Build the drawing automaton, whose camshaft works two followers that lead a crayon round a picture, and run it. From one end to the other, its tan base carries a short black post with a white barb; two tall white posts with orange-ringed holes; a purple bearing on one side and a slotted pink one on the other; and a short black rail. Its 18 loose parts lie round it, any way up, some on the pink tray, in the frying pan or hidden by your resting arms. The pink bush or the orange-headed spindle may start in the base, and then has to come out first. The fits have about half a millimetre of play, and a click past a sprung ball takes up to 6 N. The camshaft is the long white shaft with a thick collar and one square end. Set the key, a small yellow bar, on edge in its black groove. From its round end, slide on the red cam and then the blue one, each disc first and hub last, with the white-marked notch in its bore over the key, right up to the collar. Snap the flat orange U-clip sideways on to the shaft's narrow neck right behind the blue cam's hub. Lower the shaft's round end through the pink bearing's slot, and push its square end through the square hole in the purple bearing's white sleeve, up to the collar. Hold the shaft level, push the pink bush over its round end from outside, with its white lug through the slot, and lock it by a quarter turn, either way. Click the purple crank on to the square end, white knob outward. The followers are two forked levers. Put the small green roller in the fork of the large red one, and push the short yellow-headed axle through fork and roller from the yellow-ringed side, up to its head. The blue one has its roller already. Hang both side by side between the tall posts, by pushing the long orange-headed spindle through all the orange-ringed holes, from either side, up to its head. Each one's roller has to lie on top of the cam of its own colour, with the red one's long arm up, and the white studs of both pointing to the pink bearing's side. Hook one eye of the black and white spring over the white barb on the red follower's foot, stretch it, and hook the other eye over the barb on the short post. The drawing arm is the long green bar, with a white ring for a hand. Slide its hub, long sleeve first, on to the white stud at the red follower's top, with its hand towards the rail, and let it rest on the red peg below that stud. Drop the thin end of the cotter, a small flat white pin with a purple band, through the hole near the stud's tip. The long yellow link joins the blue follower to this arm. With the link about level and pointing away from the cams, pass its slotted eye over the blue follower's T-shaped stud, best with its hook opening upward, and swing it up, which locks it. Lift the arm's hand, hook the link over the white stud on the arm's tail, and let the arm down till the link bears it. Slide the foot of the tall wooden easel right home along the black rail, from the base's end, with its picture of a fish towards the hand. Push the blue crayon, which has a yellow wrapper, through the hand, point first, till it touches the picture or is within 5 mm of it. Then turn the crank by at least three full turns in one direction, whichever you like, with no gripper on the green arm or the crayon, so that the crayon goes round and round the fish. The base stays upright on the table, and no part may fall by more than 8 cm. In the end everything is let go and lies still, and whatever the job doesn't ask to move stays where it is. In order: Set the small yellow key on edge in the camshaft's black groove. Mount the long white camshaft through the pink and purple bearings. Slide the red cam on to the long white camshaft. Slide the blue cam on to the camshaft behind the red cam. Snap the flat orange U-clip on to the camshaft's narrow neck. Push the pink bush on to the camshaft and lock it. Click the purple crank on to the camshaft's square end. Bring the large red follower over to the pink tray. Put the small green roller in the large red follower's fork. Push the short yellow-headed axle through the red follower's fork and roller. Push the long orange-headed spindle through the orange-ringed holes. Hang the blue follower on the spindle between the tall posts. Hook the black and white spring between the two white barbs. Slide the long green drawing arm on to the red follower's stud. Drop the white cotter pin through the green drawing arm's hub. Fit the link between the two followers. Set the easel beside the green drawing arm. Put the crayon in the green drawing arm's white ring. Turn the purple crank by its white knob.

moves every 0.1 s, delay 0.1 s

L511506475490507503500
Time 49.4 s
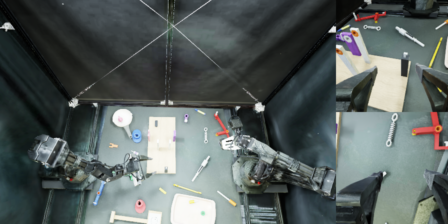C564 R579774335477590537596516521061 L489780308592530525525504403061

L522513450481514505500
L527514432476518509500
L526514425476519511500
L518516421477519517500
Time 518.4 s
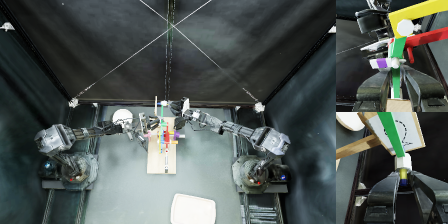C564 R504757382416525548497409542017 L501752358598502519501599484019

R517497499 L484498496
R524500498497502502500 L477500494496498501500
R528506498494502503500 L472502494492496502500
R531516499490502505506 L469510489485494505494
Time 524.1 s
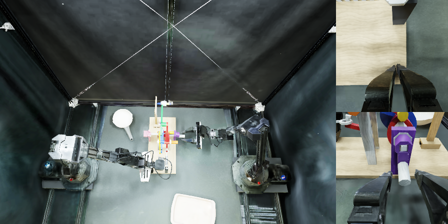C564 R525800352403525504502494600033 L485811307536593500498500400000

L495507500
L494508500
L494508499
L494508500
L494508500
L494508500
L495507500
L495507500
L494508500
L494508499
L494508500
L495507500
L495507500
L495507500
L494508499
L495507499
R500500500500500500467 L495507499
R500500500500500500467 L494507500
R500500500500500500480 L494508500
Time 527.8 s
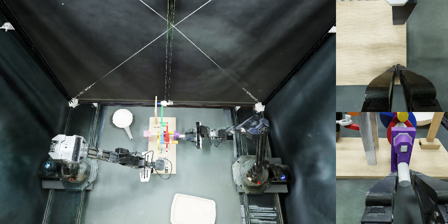C564 R524800352403525505503494600015 L485811307536593500498500400000

R500494482 L494507500
R500491481 L494508500
R500488481 L495507500
R500485485 L495506500
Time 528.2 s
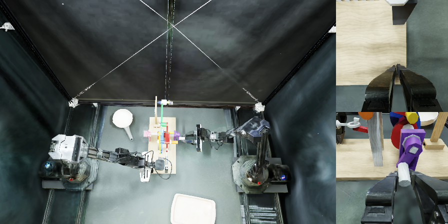C564 R524799348403525505504494600015 L485811307536593500498500400000

R500484487 L495507500
R500483490 L495507500
R500482492 L494508499
R500482496 L495507500
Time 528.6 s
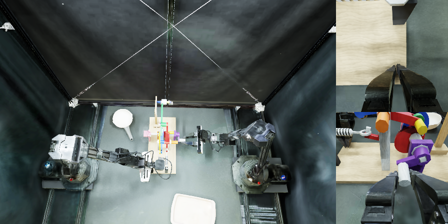C564 R524795344403525505503494600015 L485811307536593500498500400000

R500481499 L495507500
R500481503 L494508499
R500481505 L494507499
R500482508 L494508500
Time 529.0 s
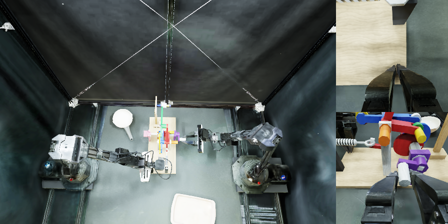C564 R524790344403526504503495600015 L485811307536593500498500400000

R499482511 L494507499
R500483514 L495507500
R499483517 L495507500
R499485519 L495507500
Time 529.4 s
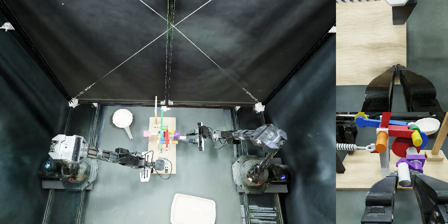C564 R525787345404527502501496600015 L485811307536593500498500400000

R499487523502501502490 L494508500
R499490526502502502490 L494507499
R499492529502503502490 L495507500
R499498528501503501490 L495507500
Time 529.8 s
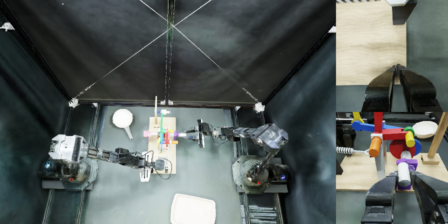C564 R525784349403526501500495600015 L485811307536593500498500400000

R500503526501503501490 L494507500
R499508522 L494508499
R499510520 L495508500
R499513517 L495507500
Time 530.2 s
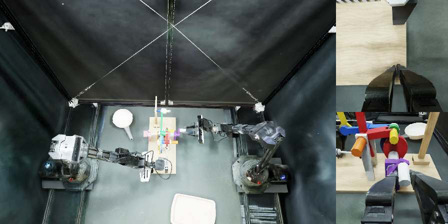C564 R525785356403524503502494600015 L485811307536593500498500400000

R500515513 L494507500
R500515510 L494508500
R500516507 L494507500
R499516504 L494507500
